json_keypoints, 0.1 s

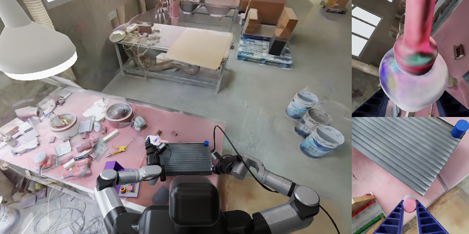R 385 -236 216, 42 32 -85, 60 -80 0, 20. L 578 187 246, 98 11 -14, -8 -46 -88, 64. Camera -73 43 1234, 66 -3 -75, -2 -100 2
{"right": {"points": [334.6, -274.5, 317.5, 373.2, -219.9, 216.0, 397.1, -251.4, 215.8]}, "left": {"points": [459.6, 173.9, 262.9, 574.5, 167.1, 208.7, 581.0, 206.3, 283.1]}}

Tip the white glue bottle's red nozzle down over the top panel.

{"right": {"points": [334.5, -274.4, 317.5, 377.3, -225.4, 215.9, 392.7, -245.7, 215.8]}, "left": {"points": [459.6, 161.3, 268.9, 575.5, 155.2, 224.0, 582.0, 176.6, 285.5]}}
